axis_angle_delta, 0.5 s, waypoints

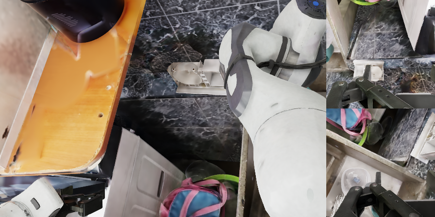R 602 -67 434, 3 43 -90, 87 44 24, 71. L 241 274 589, 46 1 -89, 1 100 2, 88. Camera 165 -197 1218, 39 41 -83, 17 -91 -37

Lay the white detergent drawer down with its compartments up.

right position: 15.2 10.3 -8.4; rotation: 0.53 0.46 -0.71 38.0; gripper: 7.0
